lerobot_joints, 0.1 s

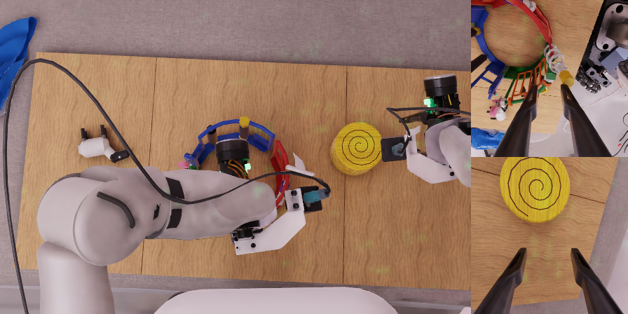R joints -91 -48 128 26 31 31 -12, 333 -223 117, 23 35 -91, 95 11 29, 41. L joints -120 10 -127 -13 -110 1 47, 218 13 185, 0 -1 -100, -99 -11 0, 23. Camera 141 26 1058, 18 0 -98, -3 -100 0
{"right_j1.pos": -90.7, "right_j2.pos": -47.7, "right_j3.pos": 128.3, "right_j4.pos": 25.5, "right_j5.pos": 31.3, "right_j6.pos": 30.6, "right_j7.pos": -12.4, "right_grip.pos": 98, "left_j1.pos": -119.6, "left_j2.pos": 10.1, "left_j3.pos": -127.3, "left_j4.pos": -13.1, "left_j5.pos": -109.7, "left_j6.pos": 1.5, "left_j7.pos": 46.5, "left_grip.pos": 55}

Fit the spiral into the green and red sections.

{"right_j1.pos": -90.7, "right_j2.pos": -47.7, "right_j3.pos": 128.3, "right_j4.pos": 25.5, "right_j5.pos": 31.3, "right_j6.pos": 30.6, "right_j7.pos": -12.4, "right_grip.pos": 100, "left_j1.pos": -119.7, "left_j2.pos": 10.5, "left_j3.pos": -127.1, "left_j4.pos": -15.8, "left_j5.pos": -110.4, "left_j6.pos": 6.4, "left_j7.pos": 45.3, "left_grip.pos": 57}
